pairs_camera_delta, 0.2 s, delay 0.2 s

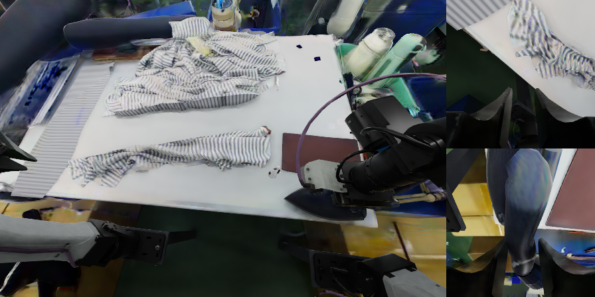R 308 99 414, 5 44 90, 3 -90 44, 38. L -520 35 463, 1 22 98, 70 -70 15, 28. Camera 566, -7 -41 -91

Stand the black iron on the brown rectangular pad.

R: position x=+2 y=-11 z=-17 rotation rx=+1.8 ry=+0.7 rz=-0.5 grip=-38 | L: position x=+0 y=+0 z=+0 grip=+1
